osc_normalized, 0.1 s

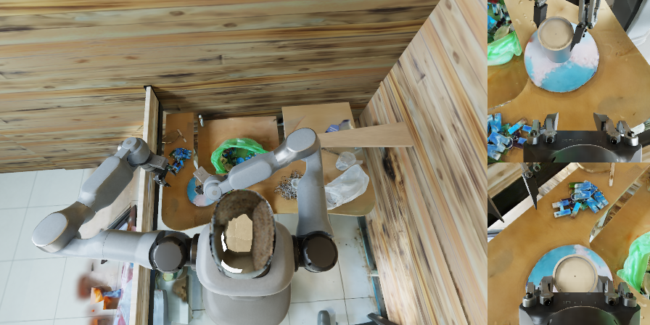R 329 212 98, 33 35 -88, 72 -69 0, 60. L 335 348 125, -6 -20 -98, -96 29 0, 54. Camera -50 -11 1258, 39 2 -92, 1 -100 -2

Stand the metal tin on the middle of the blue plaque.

[-0.007, 0.010, -0.010, -0.001, 0.003, 0.001, 0.11, 0.000, 0.000, 0.000, 0.000, 0.000, 0.000, -0.06]
